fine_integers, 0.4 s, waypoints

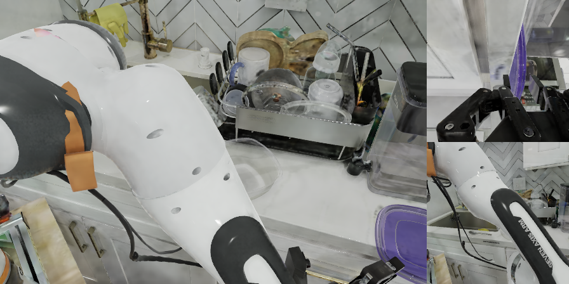R 596 -434 246, 99 -13 0, 0 0 100, 33. Camera 171 -470 813, 44 59 -67, 80 -60 0
59575,-43364,24626,12735,11108,11127,3292

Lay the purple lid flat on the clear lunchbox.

59415,-43244,24826,12740,11146,11065,29
